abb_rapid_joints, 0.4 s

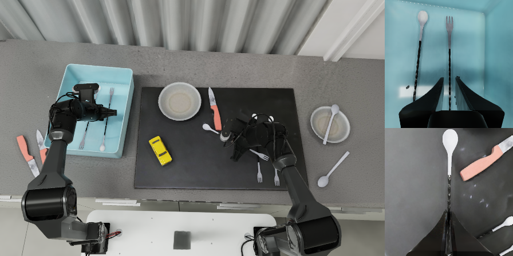R joints 13 87 -66 15 59 -56, 306 -169 67, 21 25 -95, 89 -44 8, 4. L joints 5 94 -74 -15 51 14, 394 300 58, 39 -12 -91, -1 -99 12, 15. Camera 0 -1 921, 38 -2 -93, 3 -100 3
T_ROB_R: MoveAbsJ [12.6,86.6,-66.1,15.0,59.2,-55.8], vmax, fine, tool0;
T_ROB_R: g_MoveTo 3.6;
T_ROB_L: MoveAbsJ [5.1,93.9,-73.7,-14.7,51.1,13.5], vmax, fine, tool0;
T_ROB_L: g_MoveTo 14.7;

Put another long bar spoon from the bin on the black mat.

T_ROB_R: MoveAbsJ [-8.5,82.1,-57.4,8.9,51.3,-25.9], vmax, fine, tool0;
T_ROB_R: g_MoveTo 0.0;
T_ROB_L: MoveAbsJ [3.6,98.8,-69.9,-15.7,46.2,14.2], vmax, fine, tool0;
T_ROB_L: g_MoveTo 15.4;
